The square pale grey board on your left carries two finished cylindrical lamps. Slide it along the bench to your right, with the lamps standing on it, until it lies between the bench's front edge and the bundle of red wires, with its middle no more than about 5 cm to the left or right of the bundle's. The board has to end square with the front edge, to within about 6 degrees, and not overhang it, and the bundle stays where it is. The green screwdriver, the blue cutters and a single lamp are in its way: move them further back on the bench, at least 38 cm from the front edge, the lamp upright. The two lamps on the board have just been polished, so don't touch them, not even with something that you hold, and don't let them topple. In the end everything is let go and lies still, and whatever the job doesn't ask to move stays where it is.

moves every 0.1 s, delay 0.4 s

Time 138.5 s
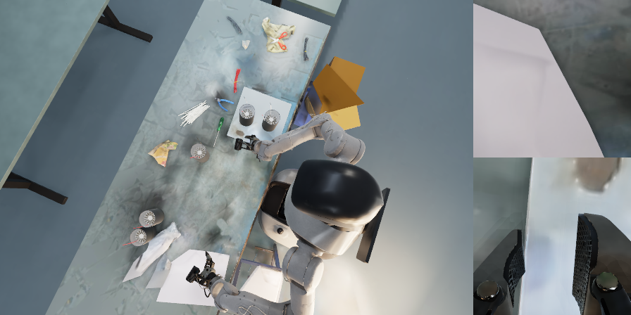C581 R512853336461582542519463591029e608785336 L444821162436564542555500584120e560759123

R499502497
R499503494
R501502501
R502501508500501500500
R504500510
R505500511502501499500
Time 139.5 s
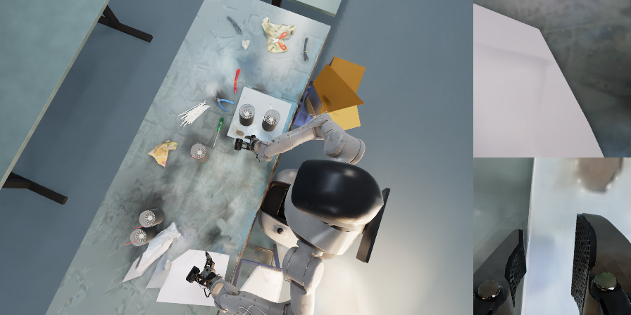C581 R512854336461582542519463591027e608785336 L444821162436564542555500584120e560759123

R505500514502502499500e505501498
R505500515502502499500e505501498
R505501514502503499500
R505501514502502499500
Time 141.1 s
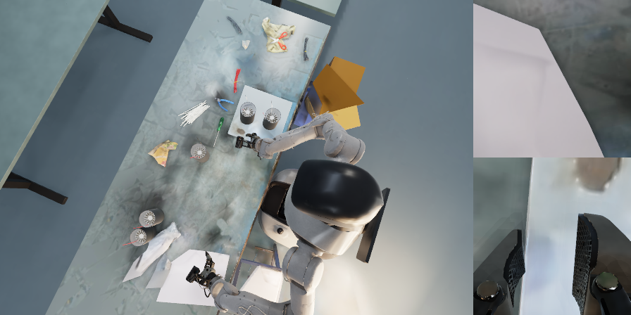C581 R513854338461582542519463591028e610785336 L444821162436564542555500584120e560759123

hold
R499500498499500500500
R498501494
R500501501
R502500507501500500500
R504500510
R504499510
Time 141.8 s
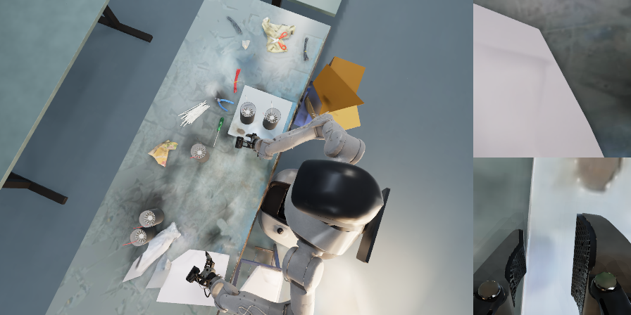C581 R513854338461582542520462591027e610785336 L444821162436564542555500584120e560759123

R505499511502501499500
R505499512502502499500
R505499512502502499500
R505499513502502499500
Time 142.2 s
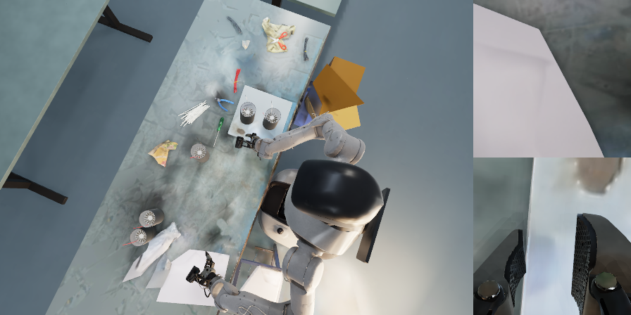C581 R513854339460582542519463591028e610785336 L444821162436564542555500584120e560759123

R505499514
R505500514
R505500515
R505500515
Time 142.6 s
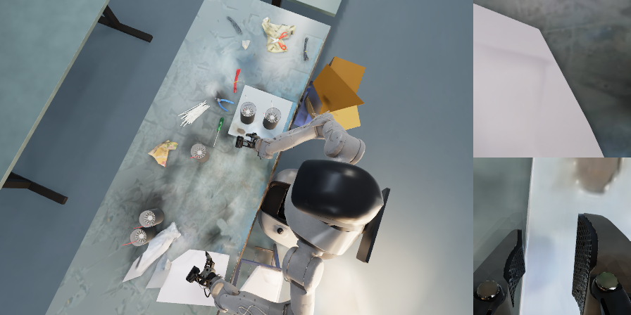C581 R513854339461582542519463591028e610785337 L444821162436564542555500584120e560759123

R505500516502502499500
R505500517502502499500
R506500518502502499500
R506500519503502499500
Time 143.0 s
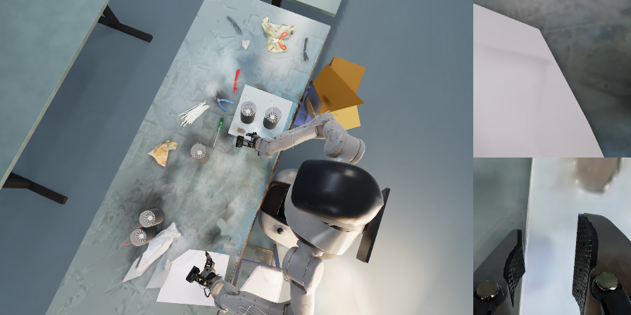C581 R514854340461582542519463591029e611784337 L444821162436564542555500584120e560759123

R506500519503503499500
R500500500500500500500
R500500500
R500500500
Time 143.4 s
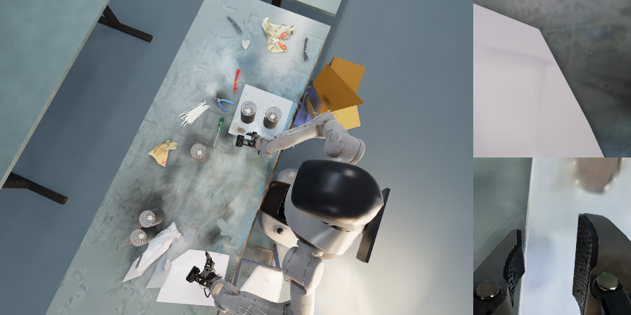C581 R514853341461582541519463591029e611784338 L444821162436564542555500584120e560759123

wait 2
R500501498
R499503494
R500502501
R502501508501501499500
R503499510
R504499511
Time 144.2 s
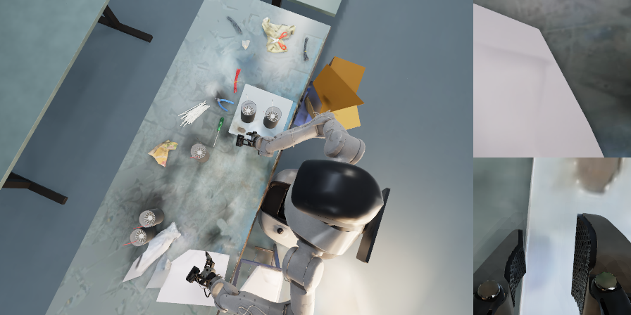C581 R514853341461582542519463591027e611784338 L444821162436564542555500584120e560759123

R505499513502502500500
R505499515503502499500
R505499515503502499500
R506499517503502499500
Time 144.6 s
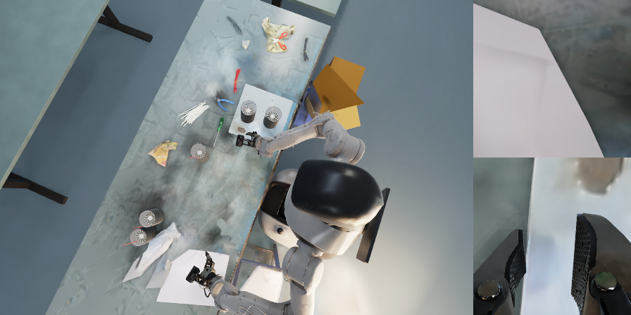C581 R514854341461582542519463591027e611784337 L444821162436564542555500584120e560759123

R506499517503502500500
R506499517502502500500
R505499516
R505499517502502499500
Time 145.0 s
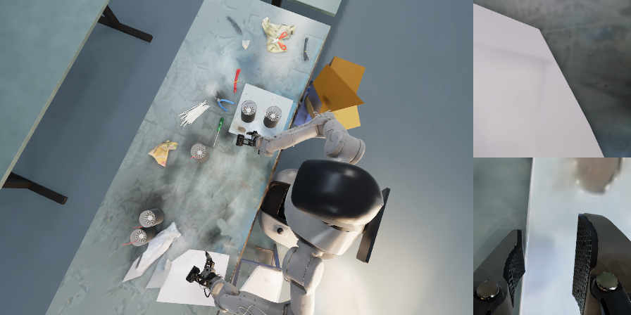C581 R514854342461582542519462591029e611784338 L444821162436564542555500584120e560759123

R505499517502502499500
R506500518502502499500
R506500520503502499500
R506500519503502499500
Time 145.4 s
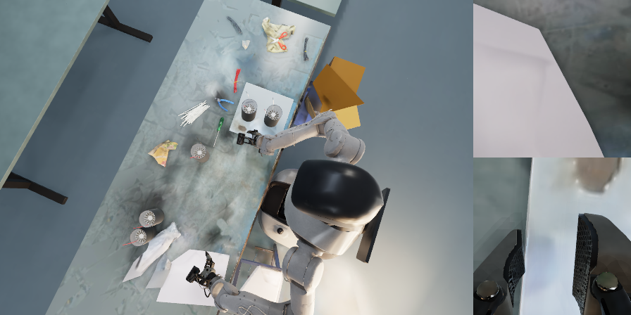C581 R515854344461582542519462591029e612783339 L444821162436564542555500584120e560759123

R507500519502503500500
R507500521502503500500
R508500522503503499500
R500500500500500500500
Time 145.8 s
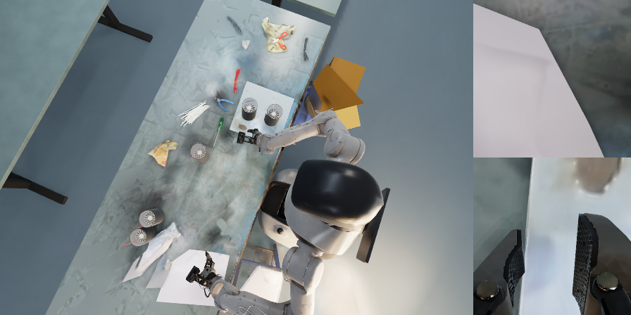C581 R516854346461582542519462591029e613782339 L444821162436564542555500584120e560759123

R500500500
R500501500
hold
hold
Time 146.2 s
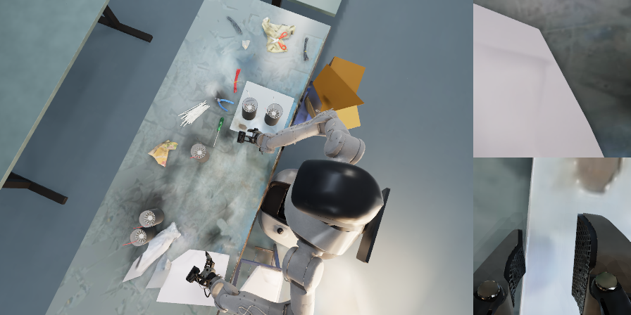C581 R516854346461582542520463591028e613782340 L444821162436564542555500584120e560759123

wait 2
R501500504
R502500507
R503500509501501500500
R504499512
R504499514502502499500
R505498515503503499500
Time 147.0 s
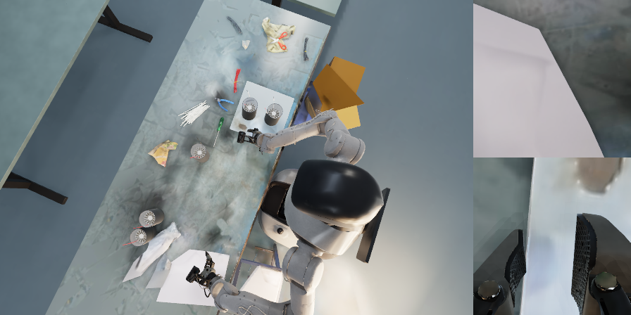C581 R516854346460582542519463591027e613782340 L444821162436564542555500584120e560759123

R505498517503503499500
R505499517503502499500
R505499518
R506499520502502499500
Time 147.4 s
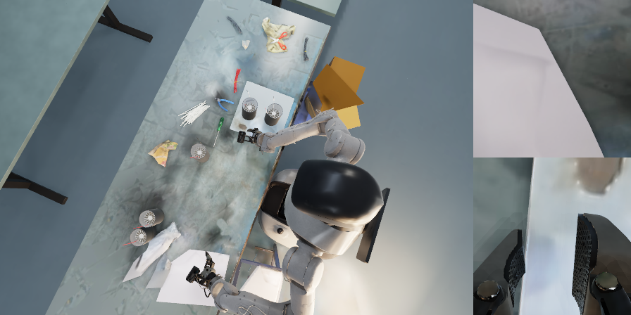C581 R516854346460582541519464591028e614782340 L444821162436564542555500584120e560759123

R507499521503503499500
R507499520503503499500
R500500500500500500500
R500500500
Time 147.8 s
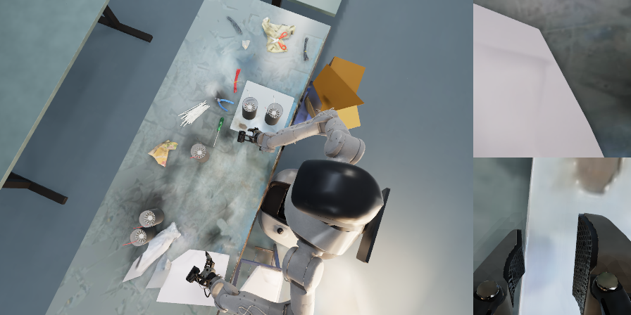C581 R516853347461582541519463591029e614782340 L444821162436564542555500584120e560759123

R500500500
hold
hold
R499501497
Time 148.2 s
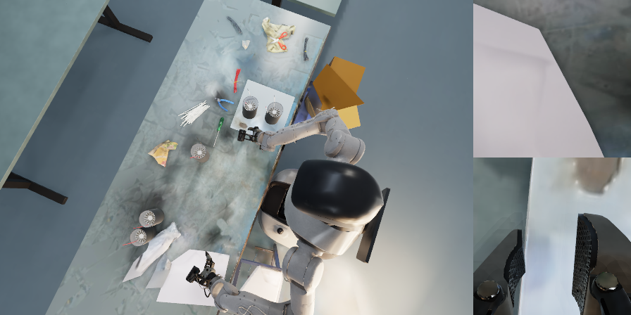C581 R516853348461582542519463591028e614781341 L444821162436564542555500584120e560759123

R498503494
R500502501
R502500508500500500500
R503499510501501500500
R504499511
R505499513503502499500
R506499514503502499500
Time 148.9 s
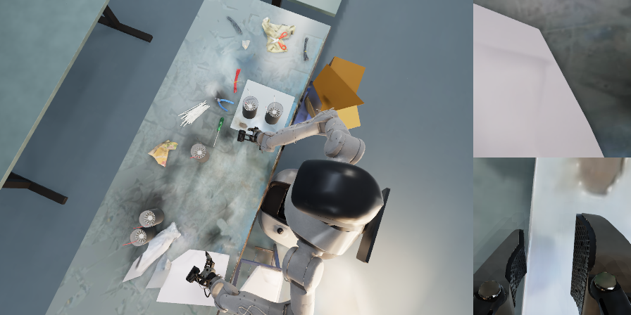C581 R516854348461582542519463591026e614782340 L444821162436564542555500584120e560759123

R506499516503502499500
R506499516502502499500
R506499517502502499500
R507499517502502499500
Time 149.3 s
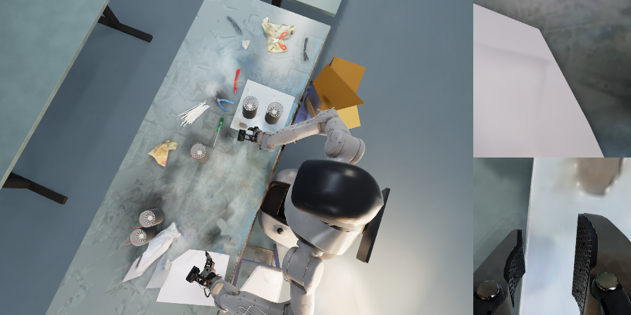C581 R516854349461582542519463591028e614781341 L444821162436564542555500584120e560759123

R507499518503502500500
R506499517502502500500
R506500517502502499500
R507499519502503499500
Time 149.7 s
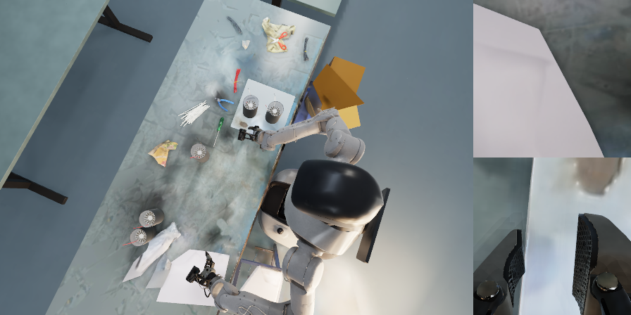C581 R517854350461582542519462591029e615781341 L444821162436564542555500584120e560759123

R507499519503503499500
R507499519503502499500
R506500518502502499500
R507500520502503499500
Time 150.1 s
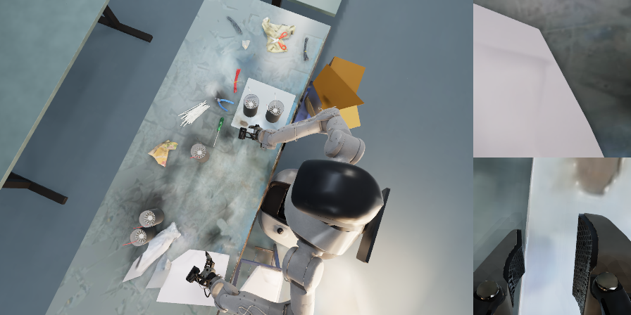C581 R518854352461582542520463591029e615780342 L444821162436564542555500584120e560759123

R508500522503503499500
R508500522503503499500
R508500520502502499500
R508500520502502499500
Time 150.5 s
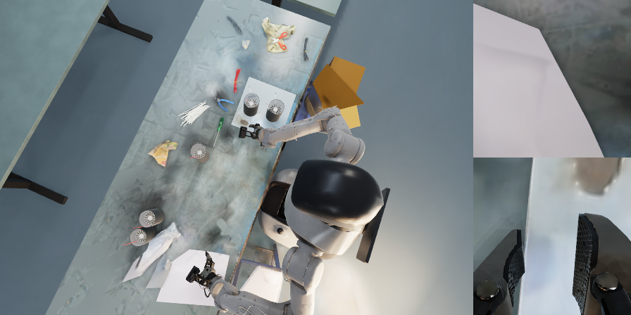C581 R518853354461582542520463591029e616779343 L444821162436564542555500584120e560759123

R509500522503503499500
R509500522503503499507
R508500517503503499500
R507500515503502498500
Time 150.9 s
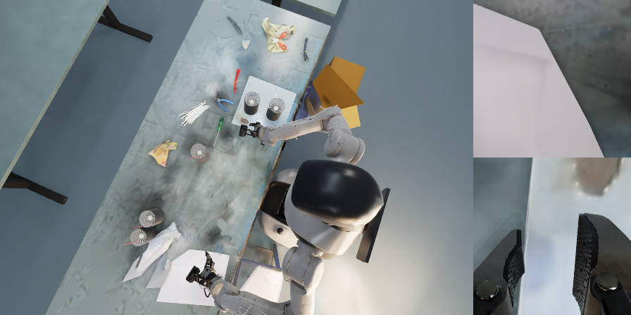C581 R519853356461582542520463591029e617779343 L444821162436564542555500584120e560759123

R507500515503502498500
R500500500500500500500
R500500500
R501500500
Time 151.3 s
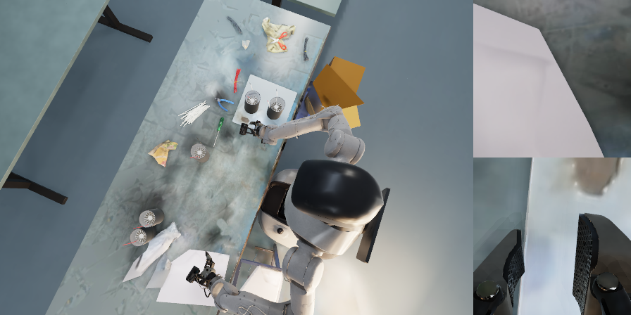C581 R519853358461581543521463590029e617778344 L444821162436564542555500584120e560759123

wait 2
R500500495
R499501491
R499501491
R501500491
R504499493
R506501493
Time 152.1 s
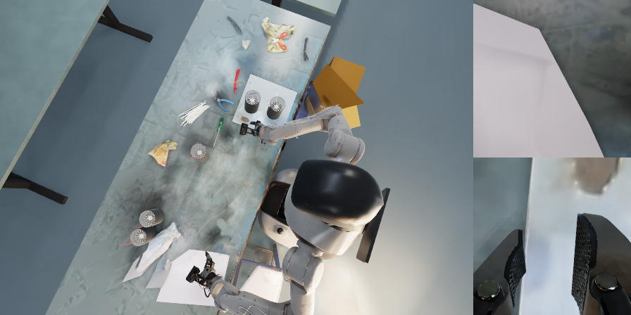C581 R520853358461581544522462590027e617778343 L444821162436564542555500584120e560759123

R507501495
R505500495
R504500497
R503500499
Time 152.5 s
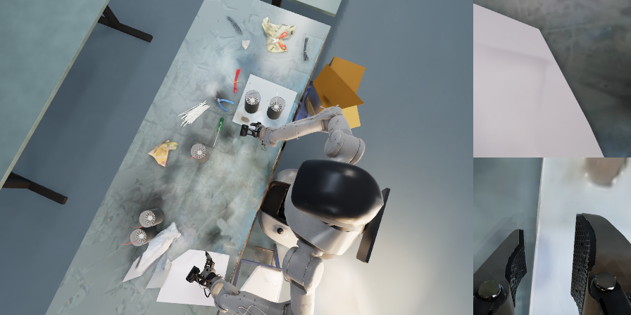C581 R521853356461581544522462590026e618778343 L444821162436564542555500584120e560759123

R502500499
R501500497
R500500496
R500500496
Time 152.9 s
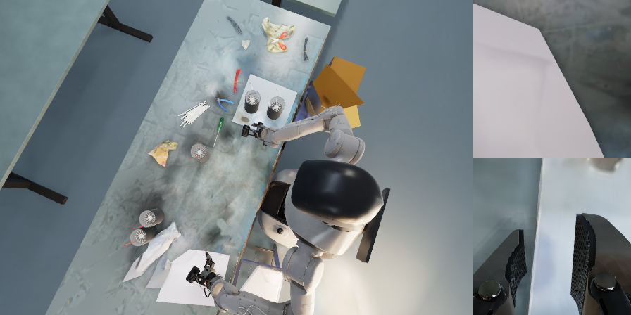C581 R523853356461581544522462590026e619778343 L444821162436564542555500584120e560759123

R500500497
R500500497
R500500498
R500500498
R500500498
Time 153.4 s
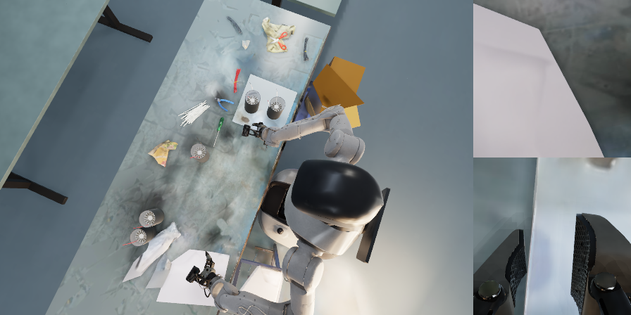C581 R523853356461581544522462590026e620777344 L444821162436564542555500584120e560759123

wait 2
R498501498
R498502497
R500502503
R502501510
R504499512501501499500
R505499511502501498500
R504499510
R505499512502502499500
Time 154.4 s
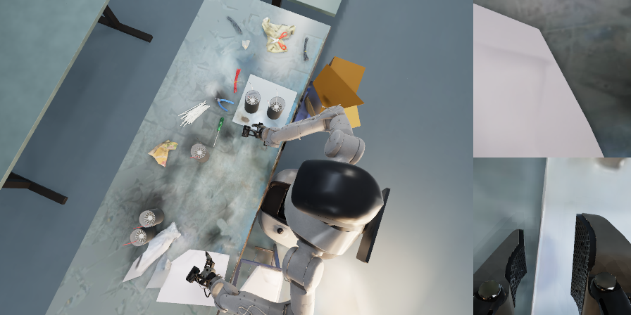C581 R523854355461581543521463590026e620777343 L444821162436564542555500584120e560759123

R505499514503502499500
R506499516503502499500
R507499517503502499500
R507499519503502499500
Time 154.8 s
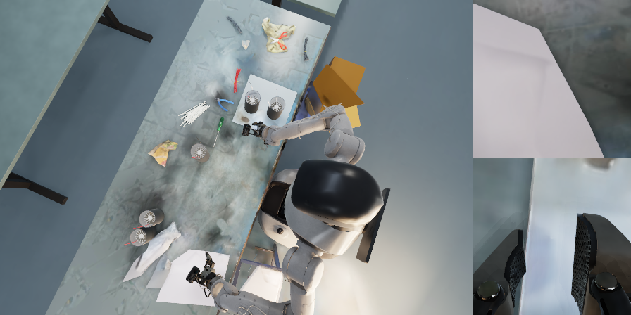C581 R523853357461582543521463590028e620777344 L444821162436564542555500584120e560759123

R508499520503503498500
R508499520503503499500
R508499522503503499500
R508499522503502499500
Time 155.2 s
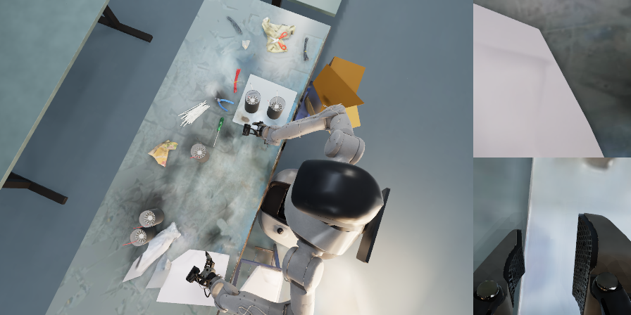C581 R524853357461582542520463591029e621776345 L444821162436564542555500584120e560759123

R508499521503502498500
R509499523504503498500
R509499523503503499500
R508499522503503499500
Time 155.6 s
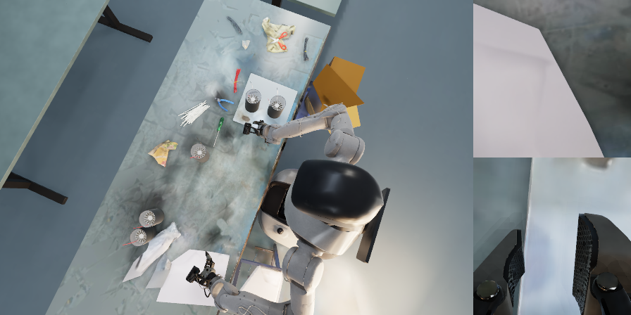C581 R524853359461582542520463591029e622775345 L444821162436564542555500584120e560759123

R509499523504503498500
R500500500500500500500
R500500500500500500500
R496501490
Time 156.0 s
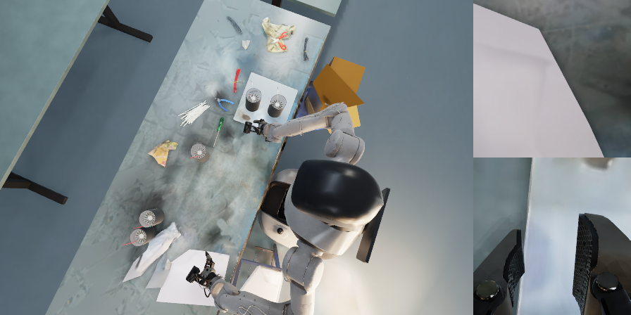C581 R525853360460582542520464591029e622774346 L444821162436564542555500584120e560759123

R499501497
R499500497
hold
hold
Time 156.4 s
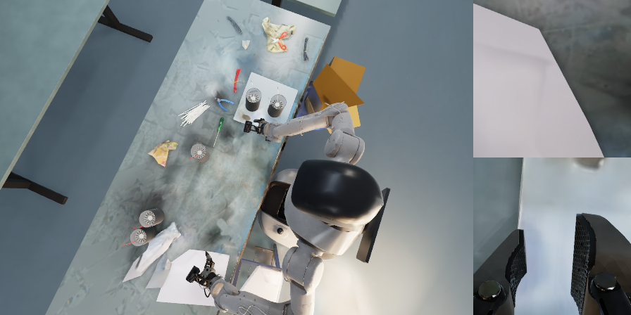C581 R525853361461582543521463590026e623774346 L444821162436564542555500584120e560759123

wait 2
R498499498
R497499495
R496498494
R496498494
R497498496499500500500
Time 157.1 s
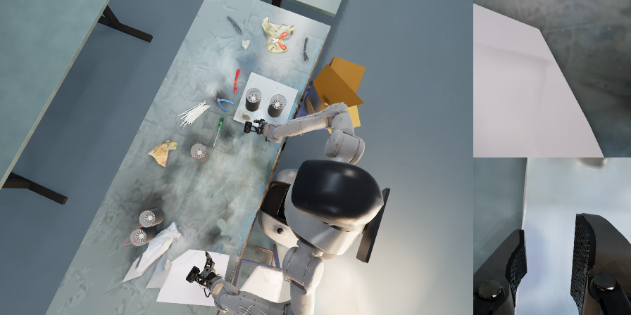C581 R525853361461582543521462590026e622774346 L444821162436564542555500584120e560759123

R498499498
hold
hold
hold
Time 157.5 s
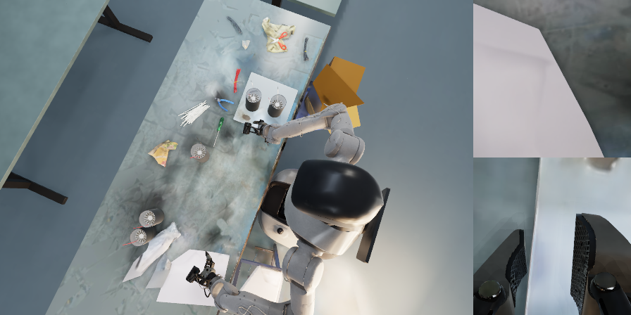C581 R524852359461582543521463590026e621775345 L444821162436564542555500584120e560759123

hold
R500501500
R500503500
R500504500
R500504500
R500503500
R500503500
R500503500
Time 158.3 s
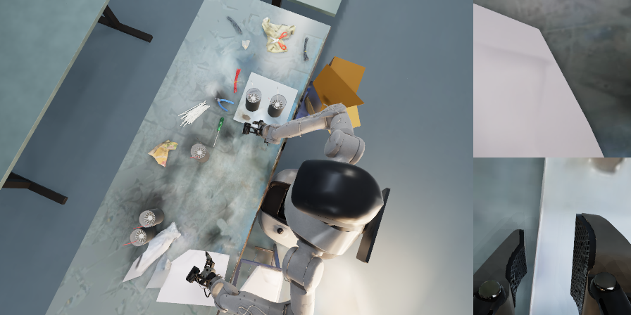C581 R524852358461582542521463591026e621775345 L444821162436564542555500584120e560759123

R500503500
R500503500
R501503500
R500500500
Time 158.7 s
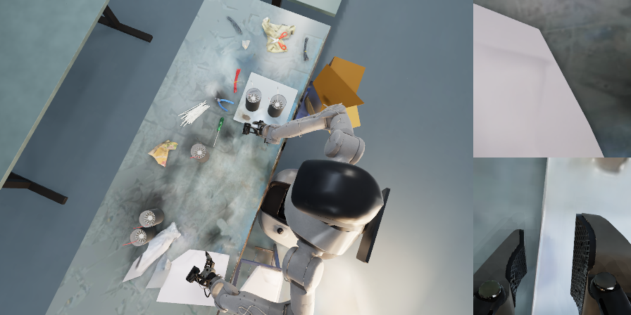C581 R524854358461582542521463591026e621776345 L444821162436564542555500584120e560759123

hold
hold
hold
hold
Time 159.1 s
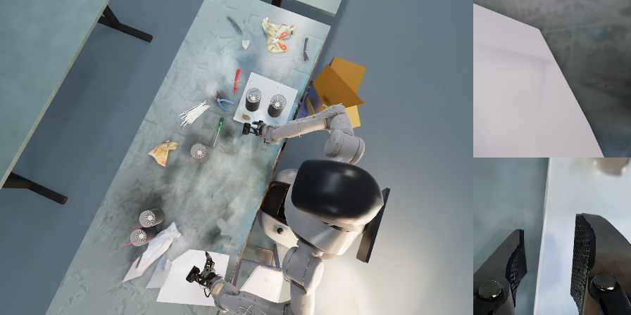C581 R524854358461582542521463591026e621776345 L444821162436564542555500584120e560759123

R501500502
R501500504
R502500505
R503500506
R503501506
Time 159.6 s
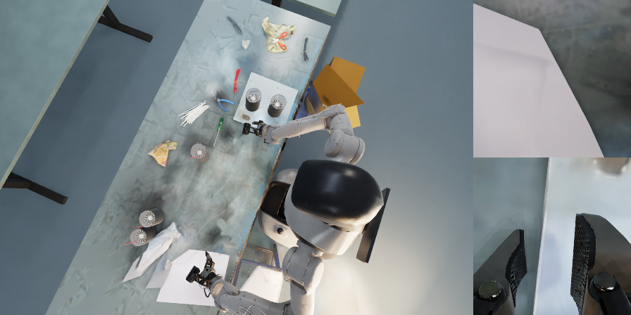C581 R524854358461582542521463591026e621776345 L444821162436564542555500584120e560759123

R503501507
R504501507
R504501507
R505500508
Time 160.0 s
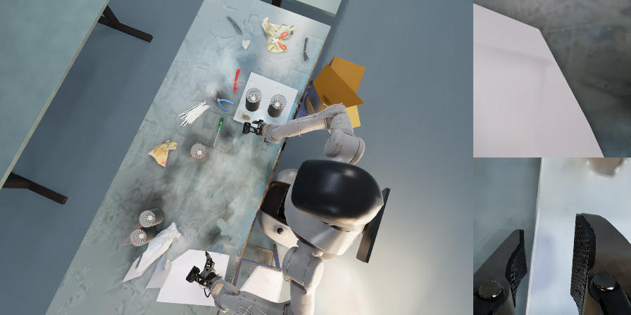C581 R524854360461582542520463591026e621776345 L444821162436564542555500584120e560759123

R500500500500500500500
hold
hold
hold
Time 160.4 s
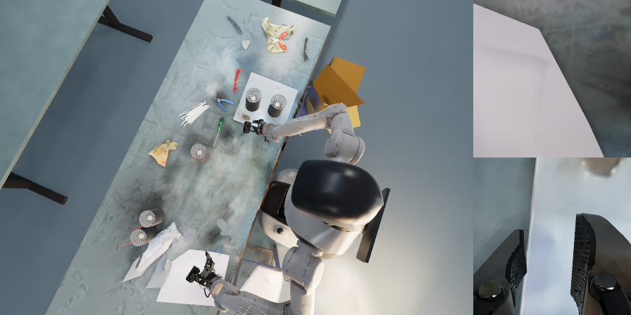C581 R524854360460582541520464591026e622775346 L444821162436564542555500584120e560759123

hold
R501500505
R502500508501501500500
R503499511502502499500
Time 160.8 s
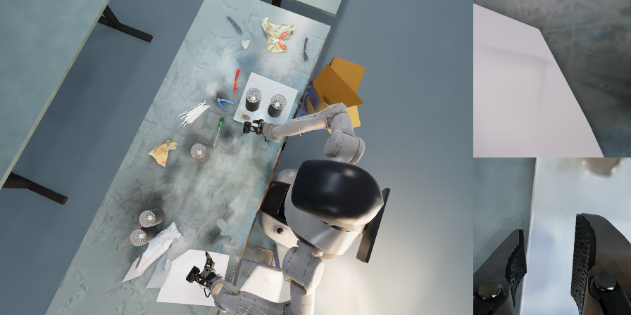C581 R524854360460582541520464591026e622775346 L444821162436564542555500584120e560759123

R505498514503503499500
R505498515503503499500
R506498516504503499500
R506498518504503499500
R507498519504503499500
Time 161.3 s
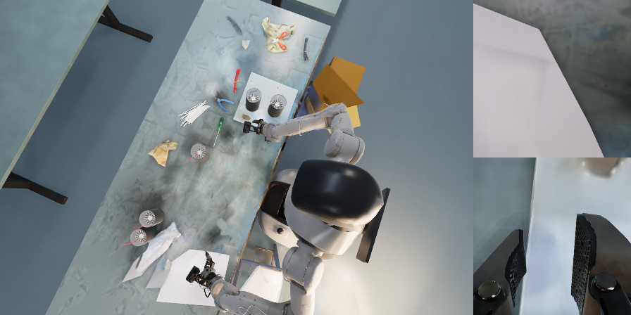C581 R524854361460582541520465591027e622775346 L444821162436564542555500584120e560759123

R507498520503503499500
R508498522503503499500
R508498523504503499500
R508498521503502499500
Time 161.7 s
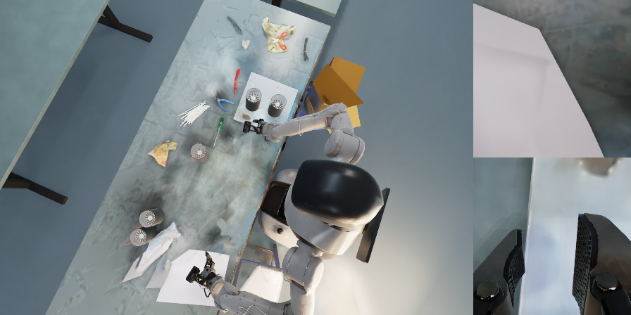C581 R524854361461582542520464591029e622775346 L444821162436564542555500584120e560759123

R508498520503502499500
R509498522504503499500
R508498521503503499500
R507498521503502499500
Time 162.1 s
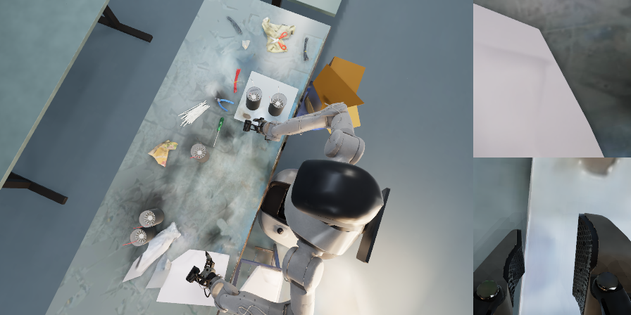C581 R525854363461582542521463591029e622774346 L444821162436564542555500584120e560759123

R508498523503502499500
R509498523503503499500
R509498522503503499500
R508498521503502499500
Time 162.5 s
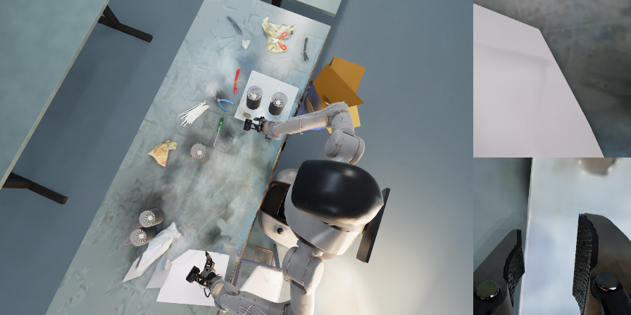C581 R526854365461582542521463591029e623773347 L444821162436564542555500584120e560759123

R508498520503502499500
R509498522504503499500
R509498522504503499500
R508498519503503499500
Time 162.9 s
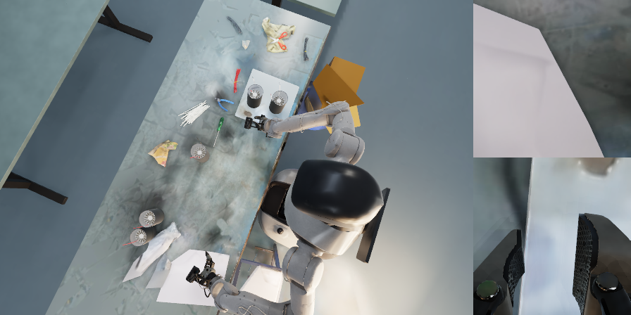C581 R527853367461582542521463591029e623772347 L444821162436564542555500584120e560759123

R507498518503503499500
R507498517503502499500
R507499516503502499500
R507499517503503499500
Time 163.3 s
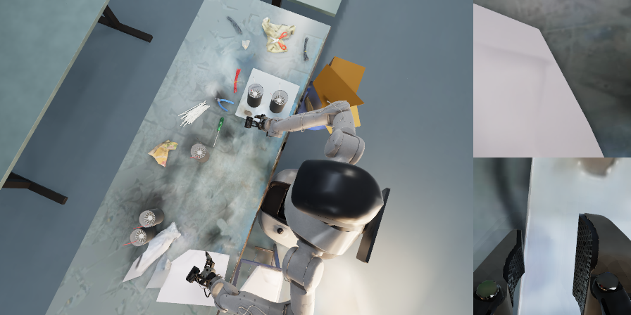C581 R527853368461582542521463591029e624772348 L444821162436564542555500584120e560759123

R507498517503503499500
R507498516503503499500
R505499510502502499500
R503500505
